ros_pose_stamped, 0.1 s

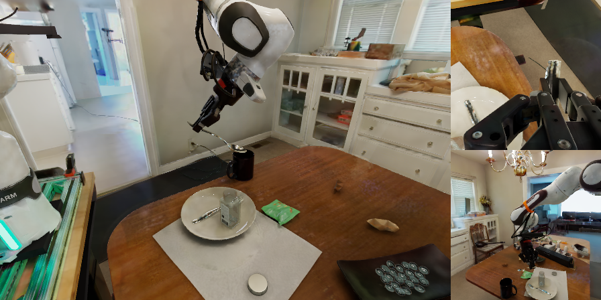R 444 65 253, -58 32 -75, 34 93 14, 16. Camera 285 -527 485, 34 82 -46, 92 -39 -2
pose: {position: {x: 0.4444, y: 0.0646, z: 0.2531}, orientation: {x: -0.140, y: -0.925, z: -0.123, w: 0.331}}
gripper: {position: 0.0165}

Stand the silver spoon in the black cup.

pose: {position: {x: 0.4861, y: 0.1006, z: 0.2826}, orientation: {x: -0.204, y: -0.871, z: -0.171, w: 0.413}}
gripper: {position: 0.0000}
